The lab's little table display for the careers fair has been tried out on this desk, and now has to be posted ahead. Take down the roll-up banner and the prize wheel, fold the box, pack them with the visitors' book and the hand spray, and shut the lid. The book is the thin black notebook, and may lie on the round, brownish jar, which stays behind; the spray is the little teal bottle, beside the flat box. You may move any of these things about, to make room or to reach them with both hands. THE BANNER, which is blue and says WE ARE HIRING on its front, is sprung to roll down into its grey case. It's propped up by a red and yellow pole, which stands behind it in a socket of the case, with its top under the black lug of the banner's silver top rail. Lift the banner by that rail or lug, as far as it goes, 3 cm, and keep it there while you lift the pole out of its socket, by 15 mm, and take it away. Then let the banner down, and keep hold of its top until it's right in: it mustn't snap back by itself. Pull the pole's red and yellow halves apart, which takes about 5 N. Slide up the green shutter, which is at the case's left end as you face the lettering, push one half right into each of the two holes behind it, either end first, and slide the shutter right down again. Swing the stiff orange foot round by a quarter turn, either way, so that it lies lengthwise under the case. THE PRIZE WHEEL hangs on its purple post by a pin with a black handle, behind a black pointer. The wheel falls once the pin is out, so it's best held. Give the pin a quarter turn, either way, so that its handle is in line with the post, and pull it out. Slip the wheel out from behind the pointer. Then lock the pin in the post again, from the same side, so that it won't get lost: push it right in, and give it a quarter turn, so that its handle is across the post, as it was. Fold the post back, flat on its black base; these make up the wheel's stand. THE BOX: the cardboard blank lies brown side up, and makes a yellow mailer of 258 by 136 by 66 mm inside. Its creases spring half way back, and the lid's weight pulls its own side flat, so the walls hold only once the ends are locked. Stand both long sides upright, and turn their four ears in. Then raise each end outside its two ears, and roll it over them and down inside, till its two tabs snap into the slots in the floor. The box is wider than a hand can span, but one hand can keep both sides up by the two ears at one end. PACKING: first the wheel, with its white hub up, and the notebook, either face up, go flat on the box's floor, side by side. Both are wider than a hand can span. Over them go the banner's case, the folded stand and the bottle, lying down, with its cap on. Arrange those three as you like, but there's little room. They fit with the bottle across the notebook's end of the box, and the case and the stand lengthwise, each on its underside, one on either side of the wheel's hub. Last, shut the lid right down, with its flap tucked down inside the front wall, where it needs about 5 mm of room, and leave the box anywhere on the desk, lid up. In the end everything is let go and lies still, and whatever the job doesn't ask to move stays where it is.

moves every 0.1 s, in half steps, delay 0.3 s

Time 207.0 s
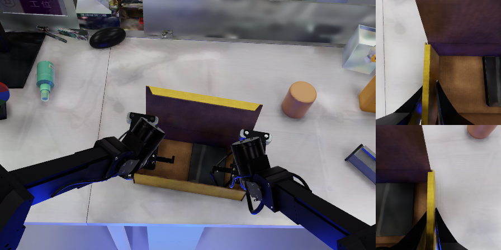C559 R550710341512581557598499481008 L482708357510583554599493491016

L494506498500500502484
L494506498498500502484
L500504498498500500492
L502504498498500500493
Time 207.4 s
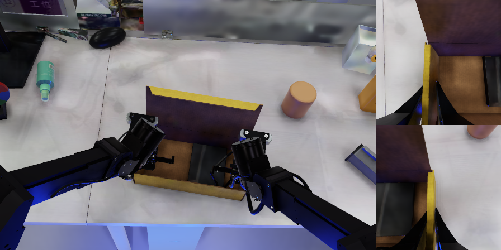C559 R550710341512581557598499481008 L482708357510583555599493491016

L502504498498500500493
L500504498498500500493
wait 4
R500500500500500500517
R500500500500500500517
R502498502500502500514
R509480522512506497500
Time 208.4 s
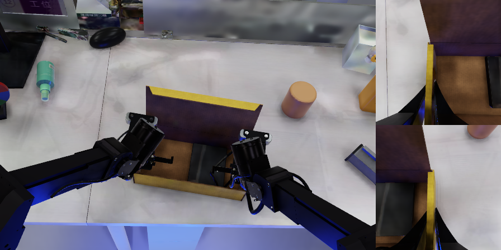C559 R550710341512582557598499481009 L481708357509583555600495491008

R509480522512506497500
R507482518510506497500
R505488510506504500500
R502470498
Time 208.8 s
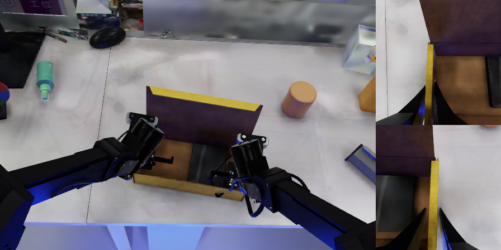C559 R549712339510584554599499484024 L481708357509583555599495491008

R499452484
R499440476
R497442472
R496454452
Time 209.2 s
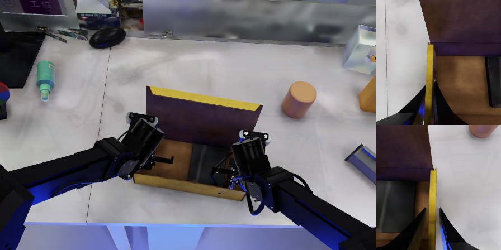C559 R549708340511582557598500482024 L481708357509583555599495491008

R493462436496500496500
R492468426
R497486450
R498480466499490488500
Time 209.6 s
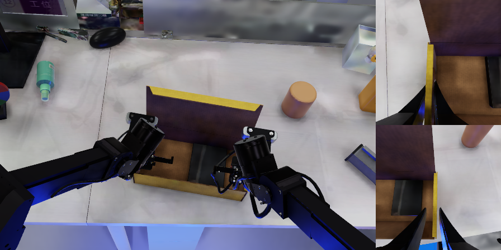C559 R548697335510581558598500482024 L481708357509583555599495491008

R497470472503476480500
R495464484505468474500 L504500496
R498468500505466472500 L508502492
R499472510504466470500 L517502483
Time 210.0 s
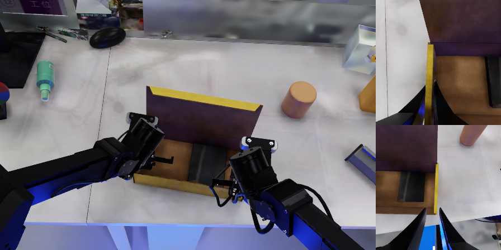C559 R547691326511580558599497486024 L481708357509583555599495491008

R497472512504464468500 L527502475498502500493
R497472512504464468505 L535502470
R497472512504466468505 L536502468496508498493
R497472512504466468505 L531502470496508498493
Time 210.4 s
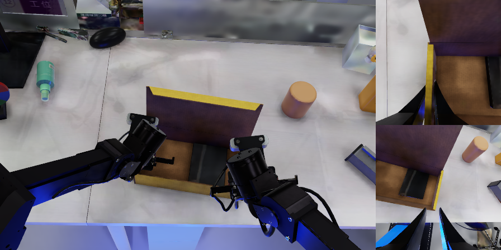C559 R546684327511576564598481506024 L482708356507582556600496492008

R497472512506466468500 L525502475496508498493
R497472512506466466500 L517502481496506498493
R495470514506468468500 L513502485496506498493
R495466516506468468500 L511502487496506498493
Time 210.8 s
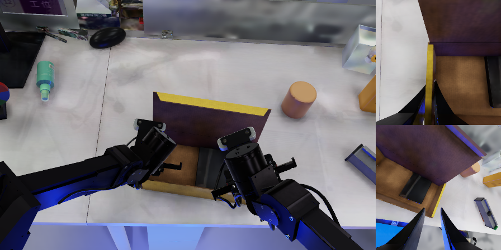C559 R546679330511572568591466522030 L485708353508582557600496492008

R495468516506468466500 L511502487496506498493
R493468516506468466500 L511502487496506498493
R493468516506470466500 L511502487496506498493
R493468516504470466500 L509502487496506498493
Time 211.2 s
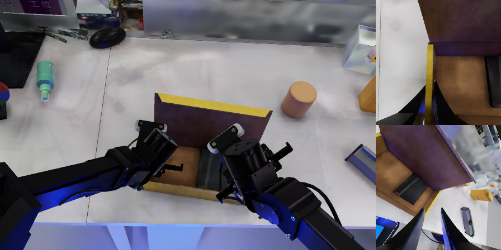C559 R546672333510567573575446539031 L486708353508582557600496492008

R493470516504470464500 L507502490496504498493
R493472514504470464500 L506502492
R493472514504472464500 L506502492
R493470516506472464500 L504502492
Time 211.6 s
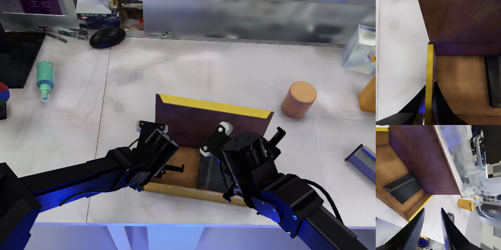C559 R545665337509562578554431549031 L487708352508582557600496492008

R493468518506472462500 L504502494
R497478526505480472500 L502502496
R500488530501488484500
R501496528500494492500
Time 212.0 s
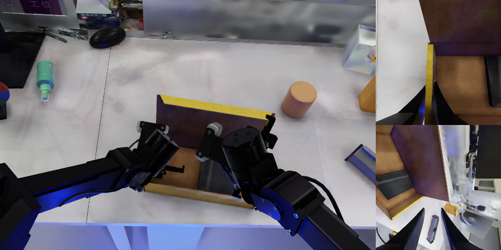C559 R545659340509558581529421554031 L487708352509582556599495491008

R497498522500494496500
R495498518
R495498518500496498500
R495498518500496496500
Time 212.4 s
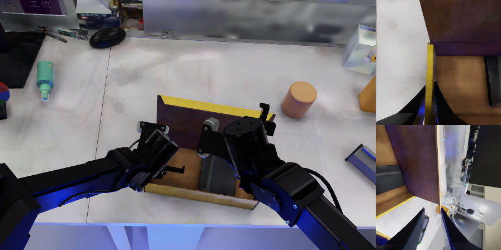C559 R545656345509556582517418554031 L488708351510583556599495491008

R495500518
R497500514
R496500508
R494502504
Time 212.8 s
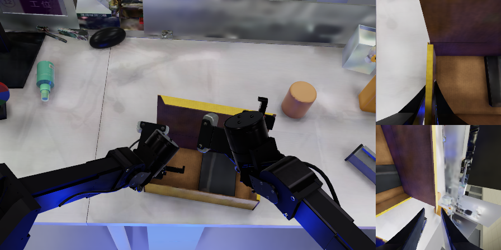C559 R545655348510556583514417554031 L488708351510583555599495490008

R492502504
R494502504
R496500502
hold
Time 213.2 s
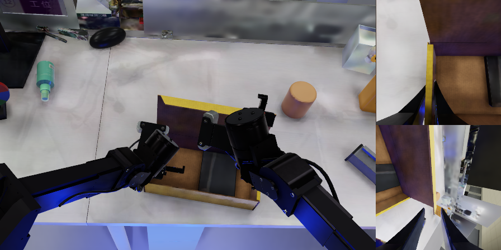C559 R545655349510555583513417554031 L488708351510583555599495490008

hold
hold
hold
R503512518502498500500
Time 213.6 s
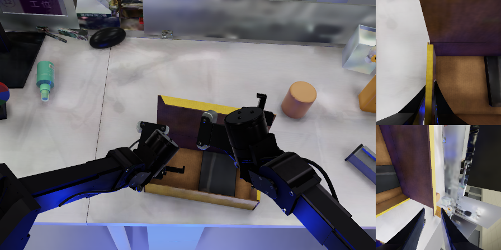C559 R545655349509556583513417554031 L488708351510583555599495490008

R504524536504496498500
R506534546506496498500
R504536548506496498500
R502520530
R499506512
R498500500500500500470
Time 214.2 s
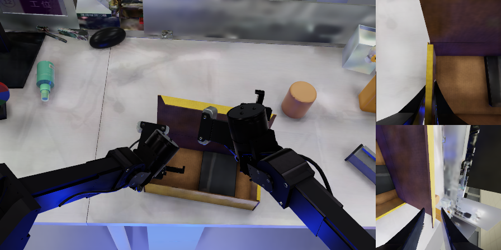C559 R546660356508554584512416553031 L488708351510583555599495490008

R500502498500500500470
R500502498500500500483
hold
hold
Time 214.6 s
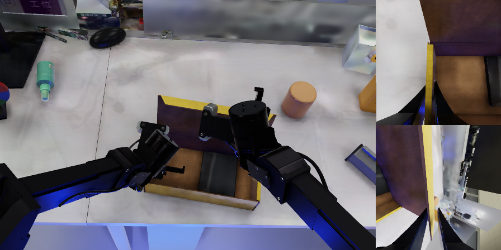C559 R546661358508552585512415551010 L488708351510583555599495490008

hold
R503508526504500500499
R509514556510500499499
R508524574504498500499
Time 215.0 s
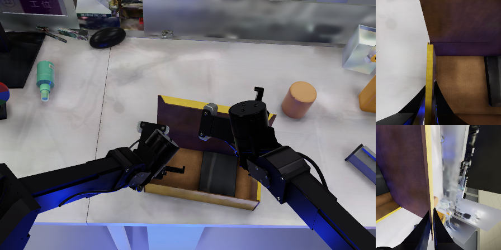C559 R546661358508552585512415551002 L488708351510583555599495490008

R508530574494498500499
R508540568486498503499
R509546564482498503499
R507552556478498503499
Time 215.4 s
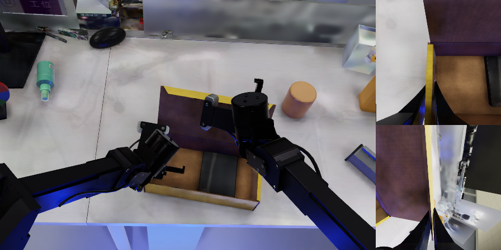C559 R548664368508550586512413549002 L488708351510583555599495490008

R507558550476500503499
R506564542474500503499
R506568536474500503499
R503544520482500503499
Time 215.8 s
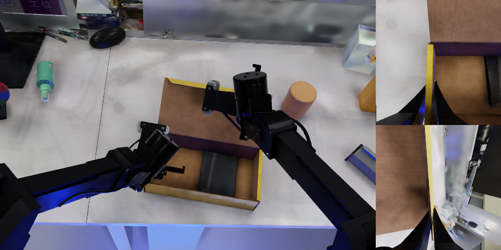C559 R549673380507559580513420558002 L488708351510583555599495490008

R502520506492500502499
R499484488490500501514
R499464480486500503513
R496452468484500503536
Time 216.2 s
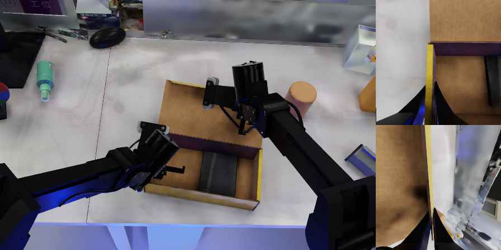C559 R550683387506569572514428568002 L488708351510583555599495490008

R496450460484500503527
R493436448490500503526
R493424438496500502513
R496448458498502502507
